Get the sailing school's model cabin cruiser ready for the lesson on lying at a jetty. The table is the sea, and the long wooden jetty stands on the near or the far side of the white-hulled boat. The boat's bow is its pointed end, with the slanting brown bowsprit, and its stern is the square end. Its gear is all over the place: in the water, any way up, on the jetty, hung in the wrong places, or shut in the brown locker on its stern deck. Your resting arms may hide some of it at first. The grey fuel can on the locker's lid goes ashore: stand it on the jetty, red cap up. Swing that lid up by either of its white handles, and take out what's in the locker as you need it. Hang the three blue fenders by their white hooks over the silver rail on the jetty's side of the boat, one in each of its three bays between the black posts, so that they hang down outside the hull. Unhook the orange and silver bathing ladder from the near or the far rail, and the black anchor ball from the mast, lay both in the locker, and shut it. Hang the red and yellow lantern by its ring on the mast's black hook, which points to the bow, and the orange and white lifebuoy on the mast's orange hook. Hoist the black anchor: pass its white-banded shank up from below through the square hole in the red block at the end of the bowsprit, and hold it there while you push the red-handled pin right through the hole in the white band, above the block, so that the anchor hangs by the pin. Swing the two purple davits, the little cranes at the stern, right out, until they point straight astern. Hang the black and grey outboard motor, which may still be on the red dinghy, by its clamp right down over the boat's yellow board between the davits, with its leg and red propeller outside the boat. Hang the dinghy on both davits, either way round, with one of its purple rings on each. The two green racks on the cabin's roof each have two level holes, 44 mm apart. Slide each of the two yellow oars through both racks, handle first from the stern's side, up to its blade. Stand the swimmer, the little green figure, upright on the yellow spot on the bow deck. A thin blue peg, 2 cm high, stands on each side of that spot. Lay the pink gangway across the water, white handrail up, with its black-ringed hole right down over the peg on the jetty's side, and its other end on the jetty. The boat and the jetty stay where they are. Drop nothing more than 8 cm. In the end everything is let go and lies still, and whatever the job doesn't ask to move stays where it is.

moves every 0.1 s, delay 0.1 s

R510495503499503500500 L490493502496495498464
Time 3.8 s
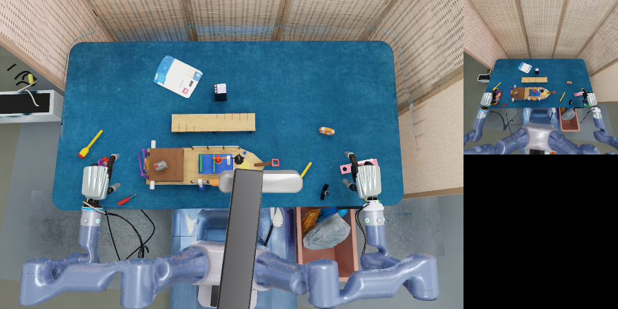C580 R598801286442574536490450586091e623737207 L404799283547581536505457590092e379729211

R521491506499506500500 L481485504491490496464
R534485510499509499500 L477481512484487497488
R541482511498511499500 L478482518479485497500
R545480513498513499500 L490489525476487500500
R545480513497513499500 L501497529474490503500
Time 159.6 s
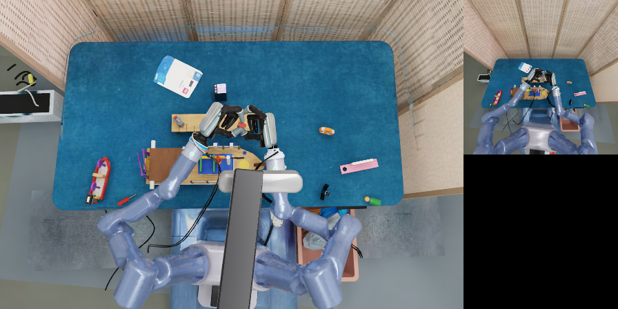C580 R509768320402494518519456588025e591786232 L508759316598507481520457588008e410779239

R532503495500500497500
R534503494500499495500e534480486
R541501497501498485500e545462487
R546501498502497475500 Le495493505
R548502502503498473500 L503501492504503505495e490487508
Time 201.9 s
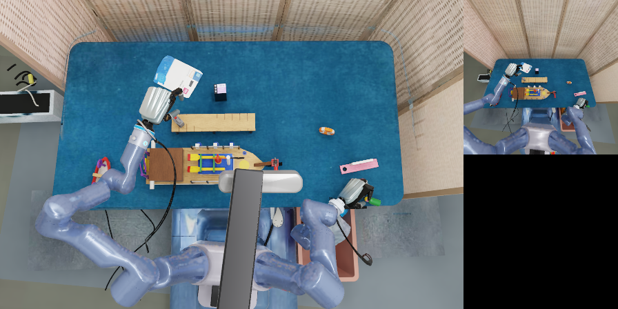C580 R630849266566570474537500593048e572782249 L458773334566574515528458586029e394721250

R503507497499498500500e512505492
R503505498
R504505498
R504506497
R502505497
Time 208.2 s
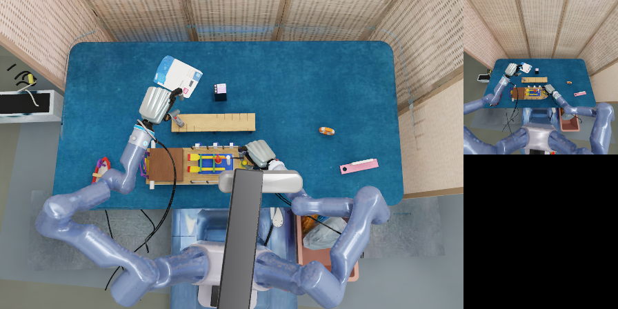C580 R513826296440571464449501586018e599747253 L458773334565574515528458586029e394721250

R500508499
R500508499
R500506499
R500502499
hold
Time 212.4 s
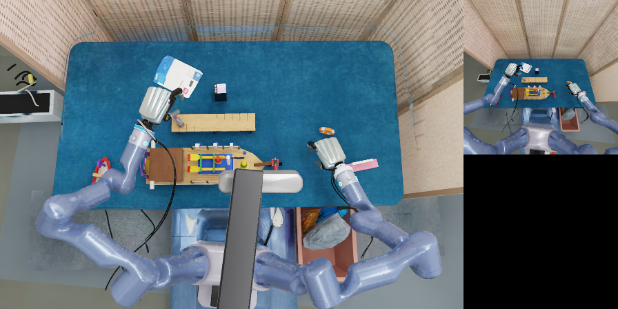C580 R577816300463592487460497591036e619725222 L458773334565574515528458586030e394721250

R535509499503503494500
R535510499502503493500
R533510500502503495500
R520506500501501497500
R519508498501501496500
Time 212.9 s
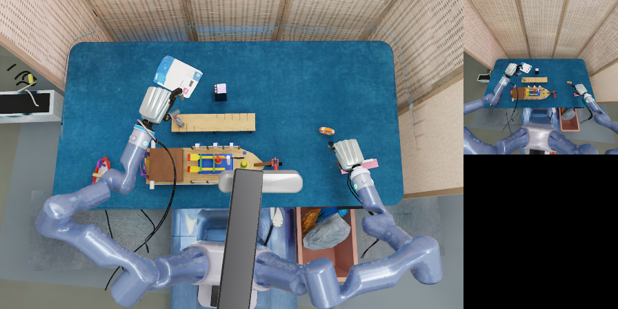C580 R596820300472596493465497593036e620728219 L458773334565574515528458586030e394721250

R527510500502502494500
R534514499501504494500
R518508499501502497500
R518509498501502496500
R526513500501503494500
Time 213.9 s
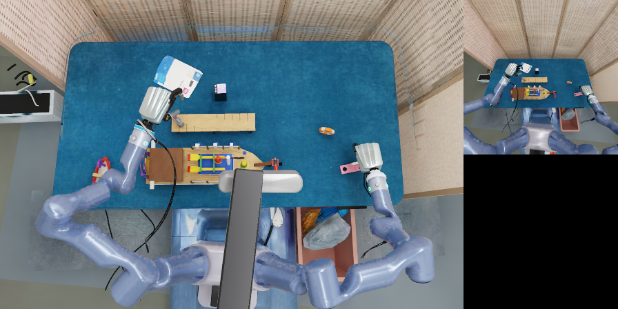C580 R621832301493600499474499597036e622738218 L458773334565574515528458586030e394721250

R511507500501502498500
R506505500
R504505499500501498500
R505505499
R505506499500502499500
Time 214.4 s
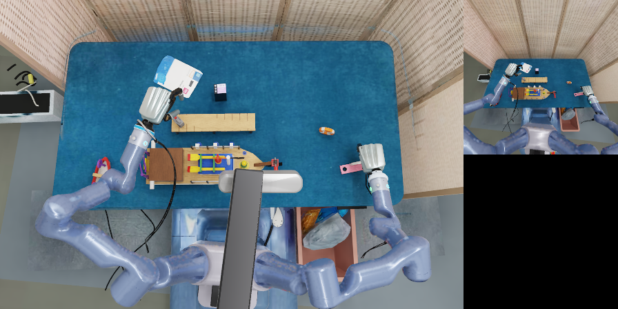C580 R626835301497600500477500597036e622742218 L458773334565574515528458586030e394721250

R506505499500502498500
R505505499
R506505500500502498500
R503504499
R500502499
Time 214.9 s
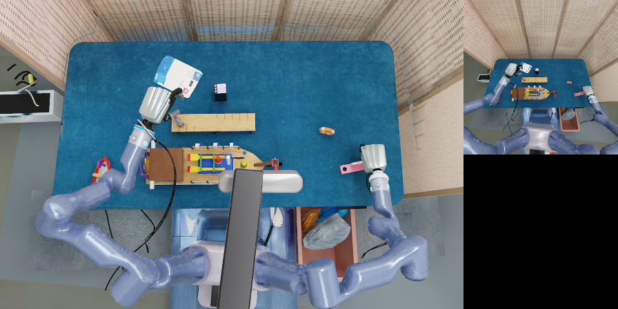C580 R629837301501600500479500598036e621745218 L458773334565574515528458586030e394721250

hold
hold
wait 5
R500508500500500500506
R500516500500500500506
R499512499
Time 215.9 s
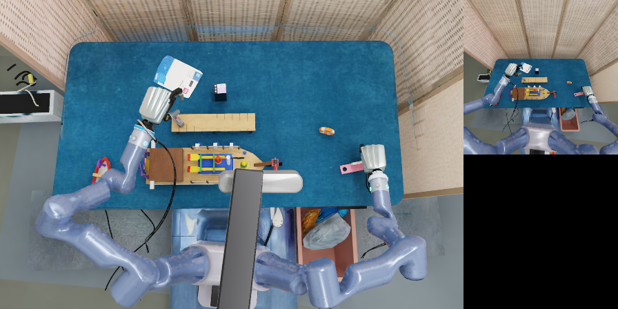C580 R629839301500600500480500598038e621746218 L458773334565574515528458586030e394721250

R499510499
R501510500
R499512499
R500507499
R500506499
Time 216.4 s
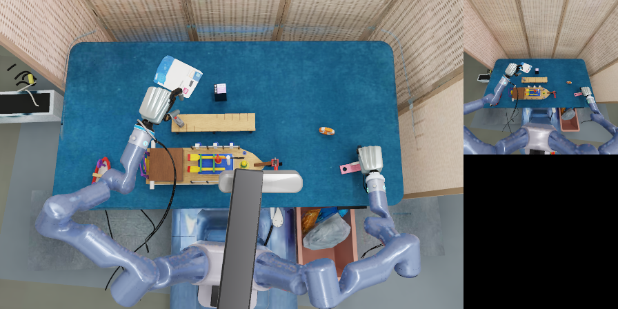C580 R629845301500600500480501598039e620752219 L458773334565574515528458586030e394721250

R500506500
R499507499
R500507500
R500507500
R499504500
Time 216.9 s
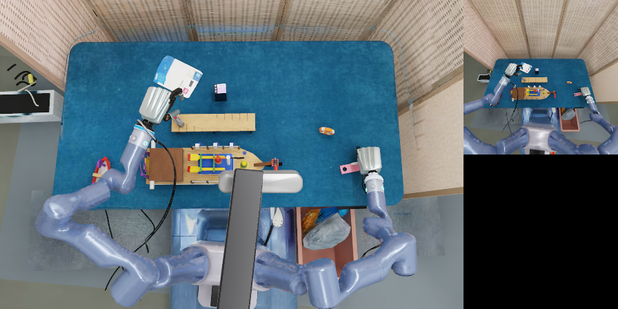C580 R629848301500600499480501598039e619755220 L458773334565574515528458586030e394721250

hold
hold
hold
R500499500501500500460
R500499500501500500460
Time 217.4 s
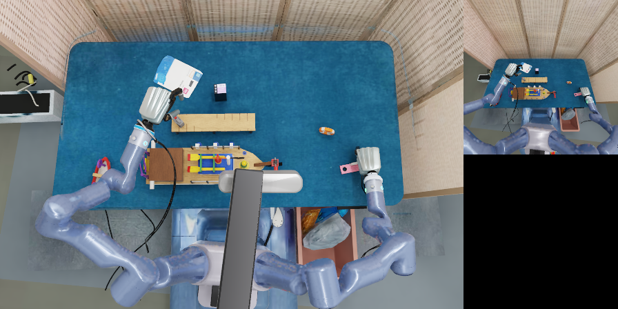C580 R629849301500600500480500598027e619756220 L458773334565574515528458586030e394721250

R501500499500500500488
hold
hold
hold
R500488500
R500476500
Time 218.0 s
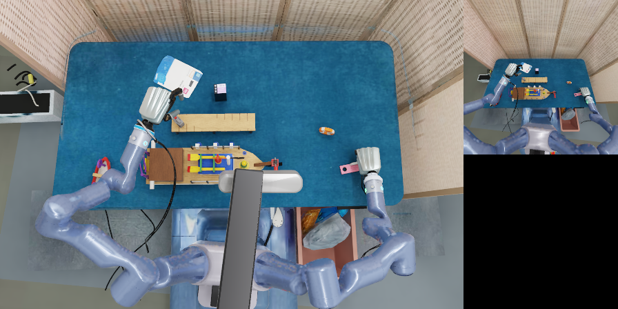C580 R629847300500600500479500598008e620753219 L458773334565574515528458586030e394721250

R498467502501499500496
R494465502
R479463505500495499496
R466462509500492499496
R457464512500489499496
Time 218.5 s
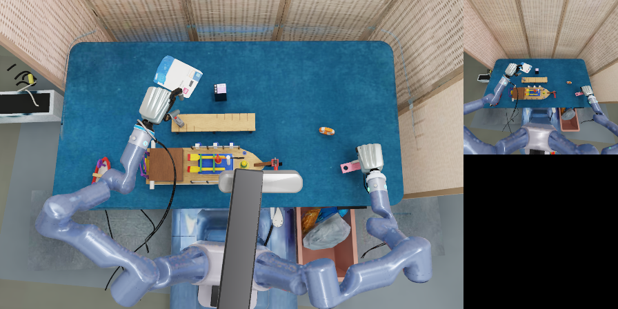C580 R623831301501600500474500597008e622740218 L458773334565574515528458586030e394721250

R457467512500488500496
R461474511500489501496
R467481509500490501496
R468484508500490501496
R480489506501493500496
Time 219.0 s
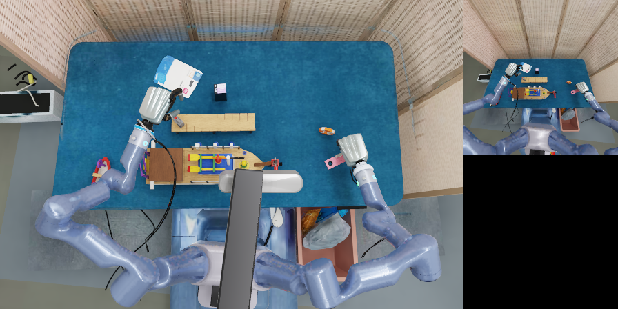C580 R603818306500600500456500590008e620728221 L458773334565574515528458586030e394721250

R479490507501493500496
R472490508500491501496
R465487510500489502496
R479492507500493500496
R479493507501493500496
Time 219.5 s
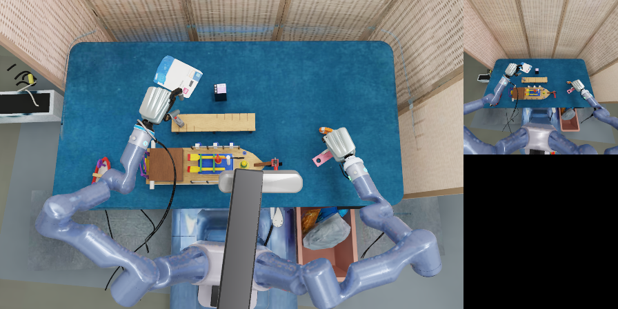C580 R589812310499600500443499582008e618724225 L458773334565574515528458586030e394721250

R471493508500491502496
R464491510501488502496
R478495507501492500496
R478497506501492500496
R471497508500490501496
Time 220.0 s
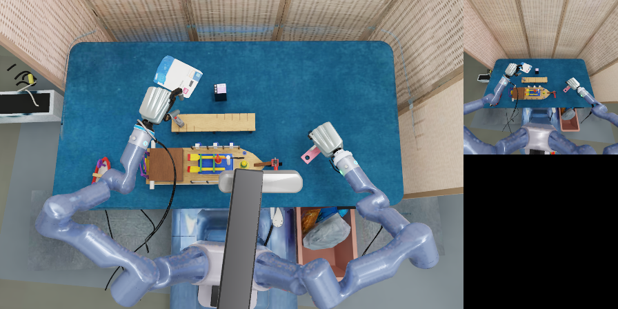C580 R577810313496600500433497574008e616724229 L458773334565574515528458586030e394721250

R463495510501488501496
R478497506501492500496
R477500505500492501496
R471501508500490501496
R462498509502487501496
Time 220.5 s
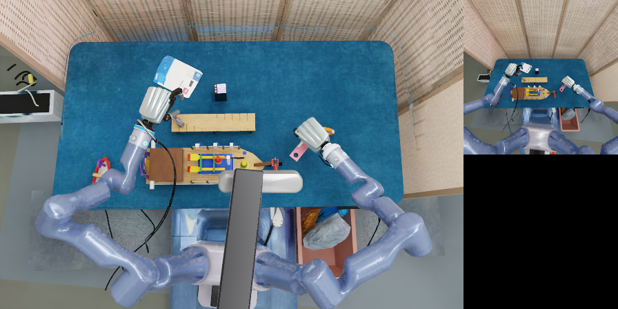C580 R562809317493600499421495561008e612726236 L458773334565574515528458586030e394721250

R476499505502492501496
R476501505501492501496
R470503507501490501496
R465502507502488500496
R469504505501490500496
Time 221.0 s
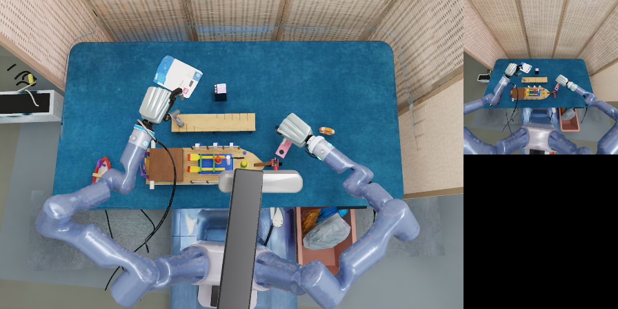C580 R547809320491600500412493546008e606729245 L458773334565574515528458586030e394721250

R474505505501491500496
R477505504501492500496
R481503503501494500496
R484502502500495500496
R488502502500496500496
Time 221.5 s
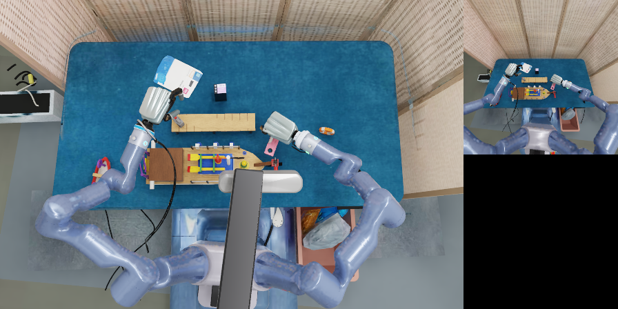C580 R537812322491600499407492535008e601733252 L458773334565574515528458586030e394721250

R490502501501497500496
R491502501501497500496
R491502501
R491501501500497500496
R491501501
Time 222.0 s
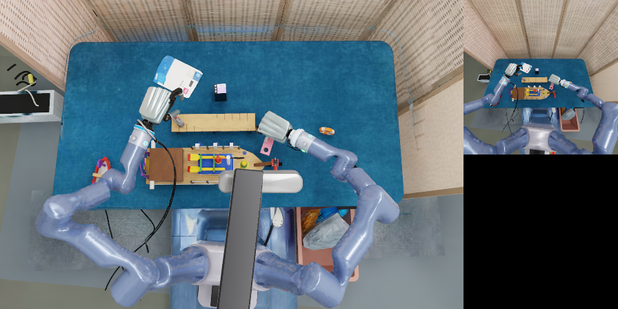C580 R533813323492600499405492531008e598734254 L458773334565574515528458586030e394721250

R493501501501498500496
R496501500
R498499500
hold
hold
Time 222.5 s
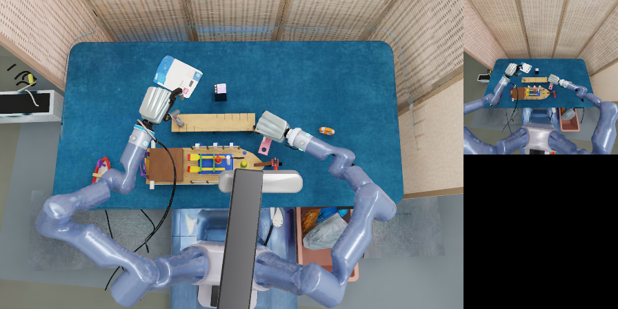C580 R531813323492600500405492530008e595736256 L458773334565574515528458586030e394721250

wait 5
R489505501500496500496
R478510503501493499496
R471515501501491498496
R473515500500492498496
R478513500500493498496
R482512499501494498496
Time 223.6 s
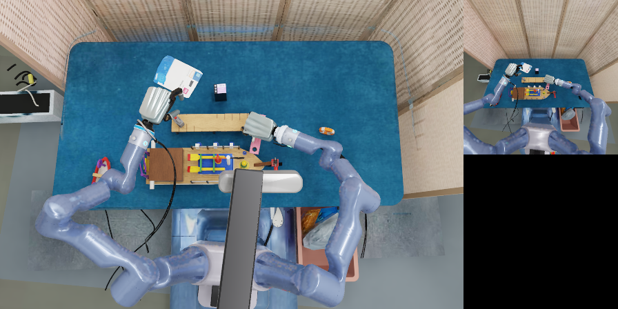C580 R520819325494600500402494517008e587741261 L458773334565574515528458586030e394721250

R486511499501496498496
R488509498500497499496
R492506500
R494506499500498499496
R495506499
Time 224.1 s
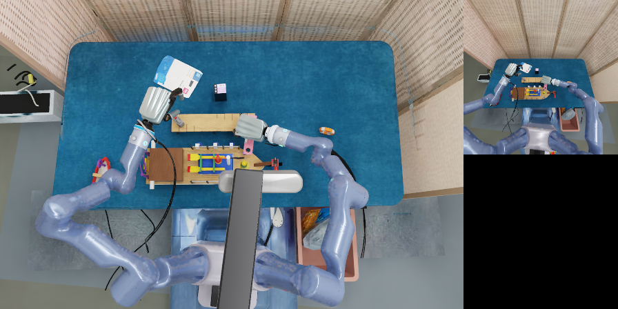C580 R514823325496600501401496512008e582745263 L458773334565574515528458586030e394721250

R494506499500498499496
R494506499500498499496
R494505499500498498496
R495504498
R498503499
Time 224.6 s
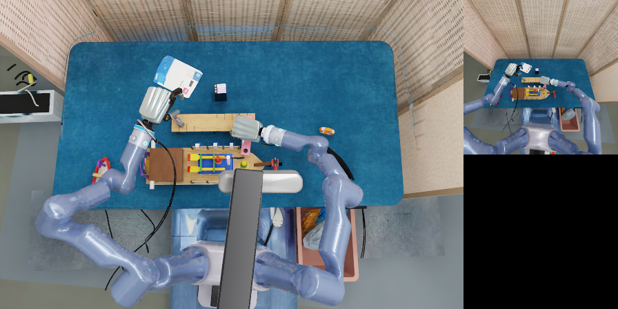C580 R511825324498600501400498509008e579746264 L458773334565574515528458586030e394721250

R500502500
hold
hold
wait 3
R500504500
R499507500
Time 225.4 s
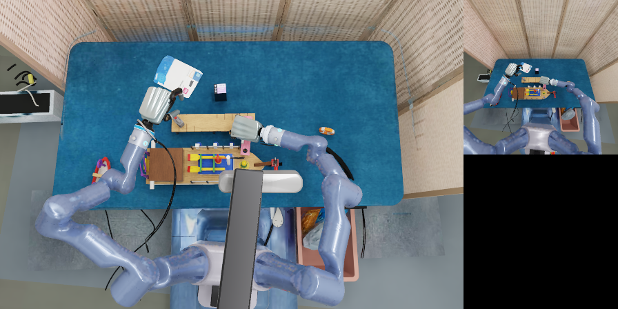C580 R511825324499600501400498510008e578747264 L458773334565574515528458586030e394721250

R499505498
R500505499
R501506500
R501505499
R501502499
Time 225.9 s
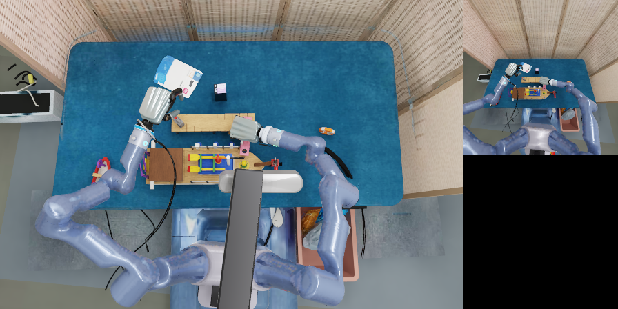C580 R511828324499600501400498509008e577749264 L458773334565574515528458586030e394721250

hold
hold
R501503500
R501505500499500501496
R501506499
R500506499
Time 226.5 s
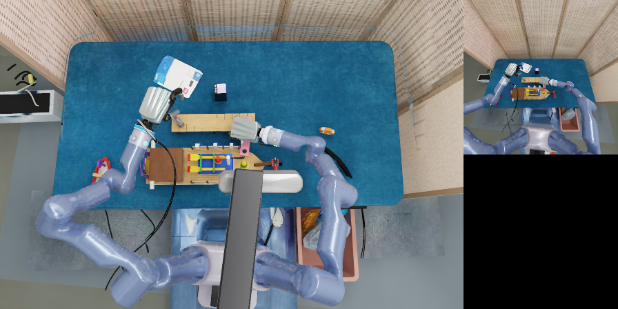C580 R511829324498600500400498510008e577751264 L458773334565574515528458586030e394721250

R500507499
R500507499
R501505499
R501505500
R501506500
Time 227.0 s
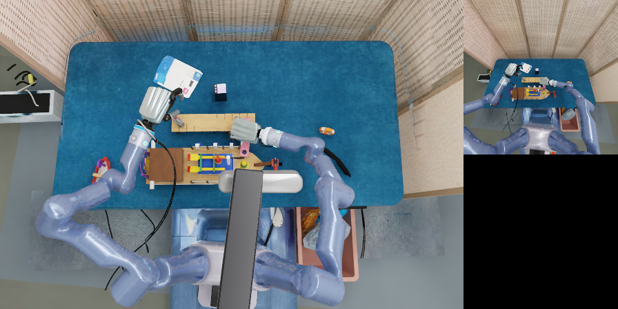C580 R511832324498600500400498510008e576754263 L458773334565574515528458586030e394721250

R500507499
R500506499
R500503499
R501501499
hold
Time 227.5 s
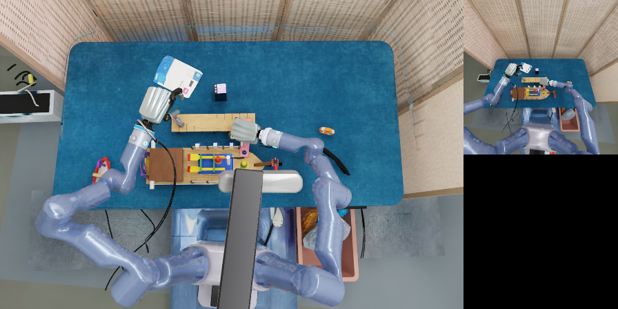C580 R511834324498600500400498509008e575756263 L458773334565574515528458586030e394721250

hold
hold
R501500500500500500526
R500500501500500500526
R500500501500500500515
hold
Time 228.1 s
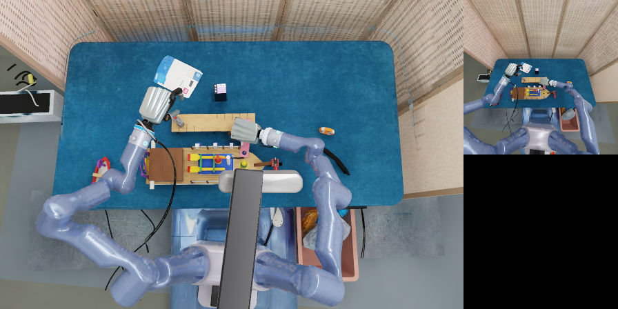C580 R511834324498600500400498510024e575755263 L458773334565574515528458586030e394721250

hold
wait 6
R500488500
R501477500
R502467501502505502500
R503465498502509504500
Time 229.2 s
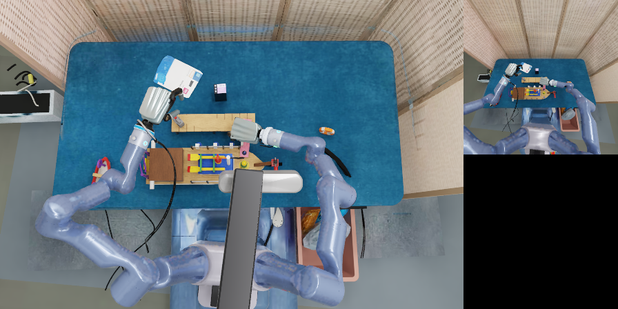C580 R511828323497600500400497509024e579751262 L458773334565574515528458586030e394721250

R504468492501518509500
R506471490502525513500
R506475486498526514500
R506483491496517509500
R502484490496515510500
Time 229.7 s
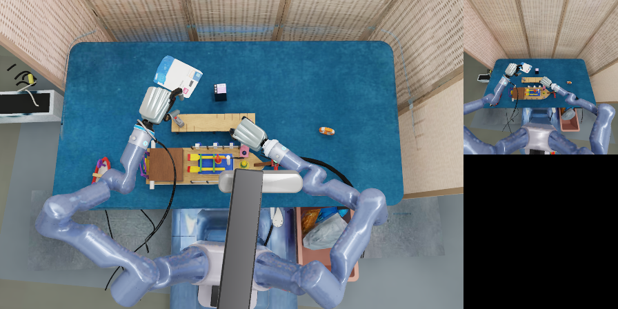C580 R512812318482598509411480541024e600750251 L458773334565574515528458586030e394721250

R503487493499513506500
R501478487495519510500
R503466488497525509500
R500462486494529507500
R499461486492529503500
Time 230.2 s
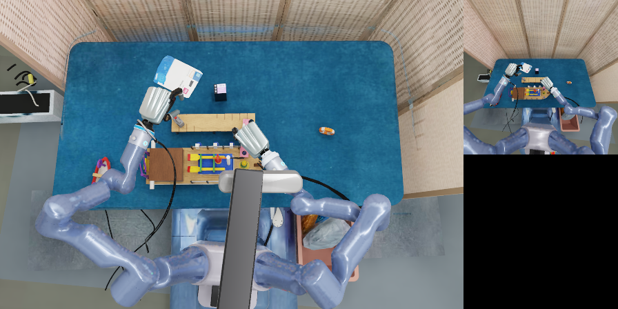C580 R513797313478596517433473569024e595752252 L458773334565574515528458586030e394721250

R488465484490527500500
R483471484488526497500
R481482483489519497500
R484490487492513498500
R492496493496506499500
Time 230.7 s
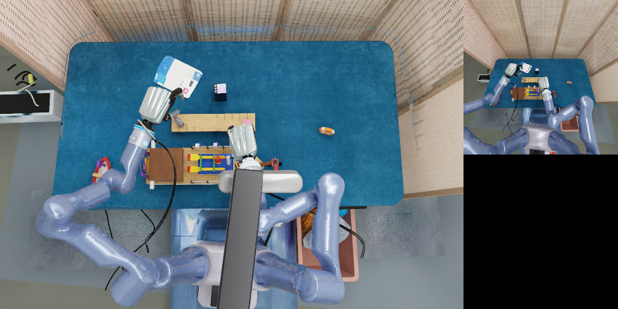C580 R505784306486599508465488593024e566748266 L458773334565574515528458586030e394721250

R497498497
hold
hold
hold
R490502493495506501523
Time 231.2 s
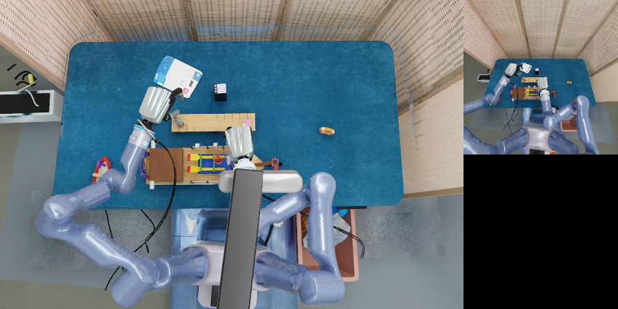C580 R504784306486599507466489593024e557748266 L458773334565574515528458586030e394721250

R479504487491512502523
R470508480489513504512
R469511477489515506500
R477514482492510504500
R485516489495505502500e482496494
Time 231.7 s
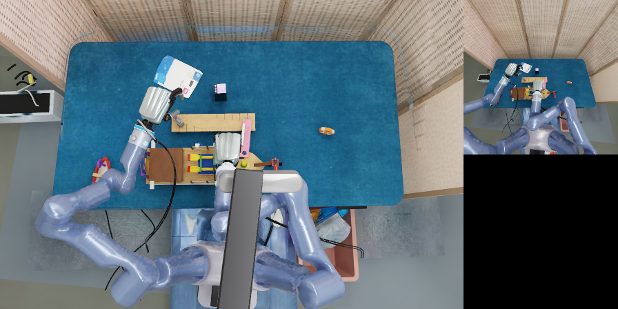C580 R492788297480598494488503599044e540748263 L458773334565574515528458586030e394721250

R493518496498503501500e492496498
R495519497
R496520498
R495519499
R498511500e498497500
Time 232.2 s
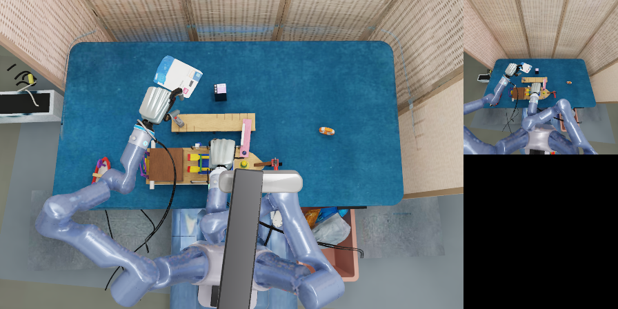C580 R489798296479597493491505599044e535749262 L458773334565574515528458586030e394721250

R499503500e499492501
hold
hold
hold
R500500500500500500460
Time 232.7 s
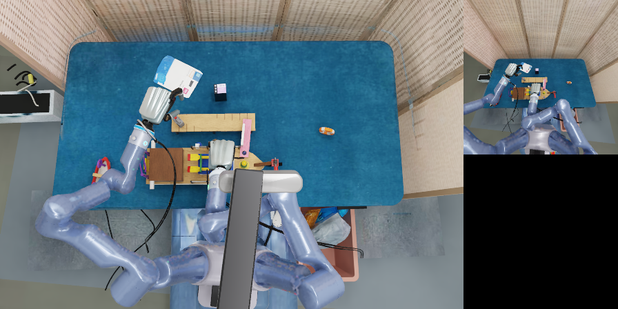C580 R489799296479597493490505599044e535749262 L458773334565574515528458586030e394721250

R500500500500500500460
R500501500500500500476
R500500500500500500476e499494501
R500500500500500500476e499494501
hold
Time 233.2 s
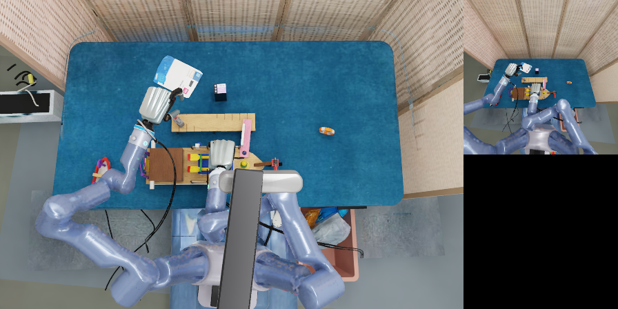C580 R489799296479597493491505599029e534747261 L458773334565574515528458586030e394721250

hold
hold
R490494500
R482487500
R475484493497500501490
R475484487495501502490e480477490
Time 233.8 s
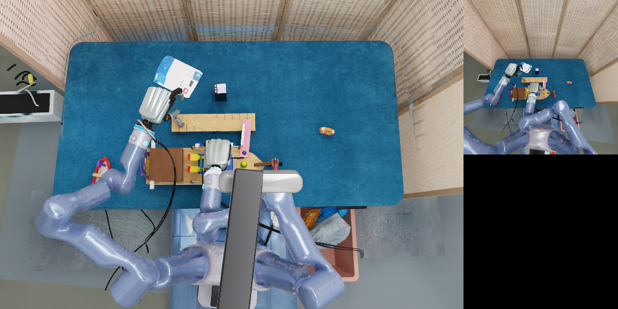C580 R483795295479597491491507599029e531743260 L458773334565574515528458586030e394721250

R486483474489502504490e490474495
R499482463485502505490
R508478458482502506490
R511475455480501506490
R517471458480500505490e520472506
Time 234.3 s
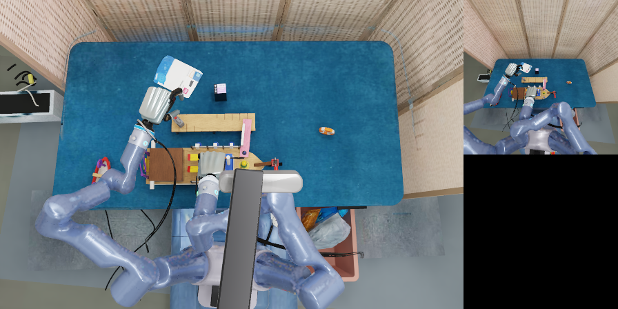C580 R481786279471591470492529595029e529734259 L458773334565574515528458586030e394721250

R522469461481497505490e527468507
R530465469483493505490
R535464476485491504490
R540465490490489503490
R543466500494486503490
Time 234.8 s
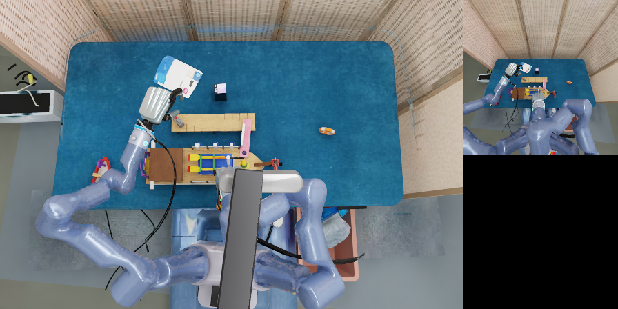C580 R495768263471575441478555581029e546722263 L458773334565574515528458586031e394721250

R545471513499485503490e564483498
R544476521503485502490e567485492
R542484530507487502490
R539490535510488502490
R534500540514492501490
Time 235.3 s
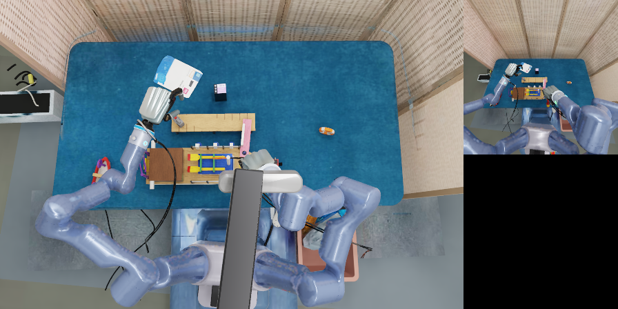C580 R520756274490579439453550573029e576719261 L458773334565574515528458586031e394721250

R528508542516495501490e543516487
R519512533513498500490e533514489
R512512525510501500490
R504507513506500500490
R502503504
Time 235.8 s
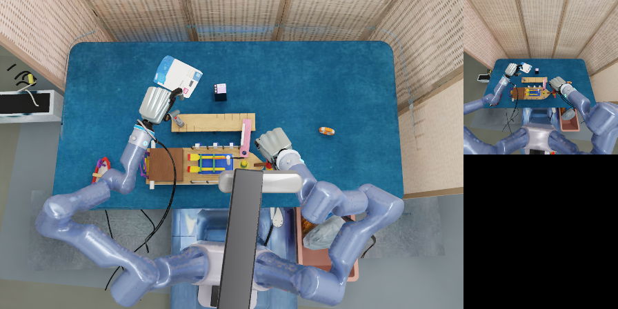C580 R529760289492590457450534579029e590726258 L458773334565574515528458586031e394721250

hold
hold
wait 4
R499510507504503500490
R499519513509505500490
R496532515512509500490
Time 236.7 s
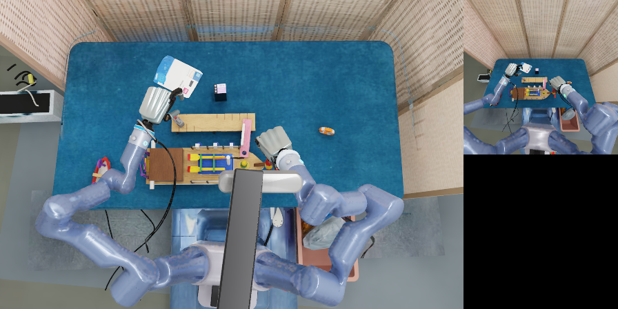C580 R528764291490592463453528583029e588729259 L458773334565574515528458586031e394721250

R491540516515513500490
R487544511514514498490
R483542507513515499490
R483537503510515499490
R484533500508514499490e443510511
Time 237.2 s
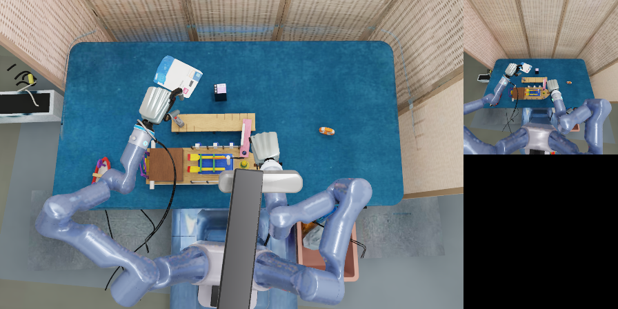C580 R521784296480597486475509596029e576739265 L458773334565574515528458586031e394721250

R485525499506511499490e453502505
R488519498505507498490
R486512499503504499490
R486508500
R485505501e482488499
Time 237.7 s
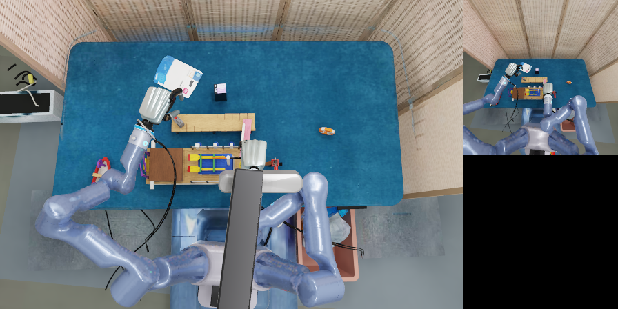C580 R513795296479598497491501600029e554743267 L458773334565574515528458586031e394721250

R484506500e482485499
R488507500
R490509500
R495506499
R498502500e496494499
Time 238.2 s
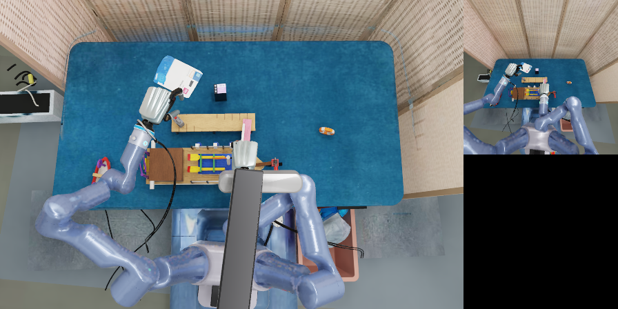C580 R507798296479598497491501600029e548741266 L458773334565574515528458586031e394721250

Re498493500
hold
hold
hold
R500500500500500500526
R500500500500500500526
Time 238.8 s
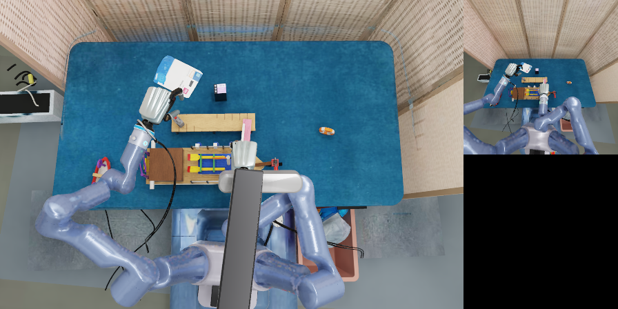C580 R507799296479598497491501600029e547740266 L458773334565574515528458586031e394721250

R500500500500500500517
R500499500500500500505
hold
hold
hold
